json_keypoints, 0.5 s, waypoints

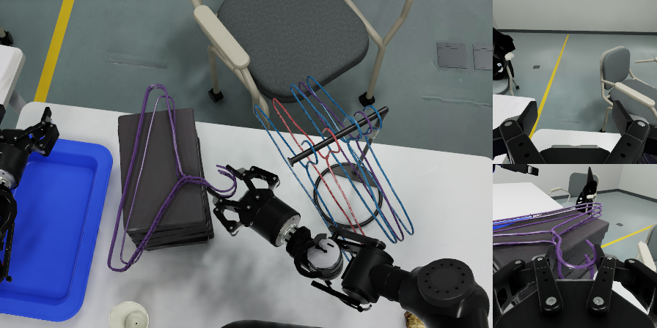R 415 126 221, 52 82 -24, 85 -52 4, 54. L 484 518 272, 95 9 -29, 9 -100 0, 87. Camera 78 22 1250, 34 6 -94, 16 -99 0
{"right": {"points": [352.7, 27.1, 250.3, 382.9, 145.3, 219.9, 446.3, 106.4, 223.0]}, "left": {"points": [369.6, 507.8, 306.8, 488.9, 464.9, 272.1, 479.0, 571.9, 271.9]}}

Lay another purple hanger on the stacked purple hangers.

{"right": {"points": [351.6, 27.9, 249.1, 370.9, 152.6, 217.9, 455.9, 100.4, 221.8]}, "left": {"points": [369.7, 507.6, 306.6, 489.1, 464.9, 271.9, 479.0, 571.9, 271.7]}}
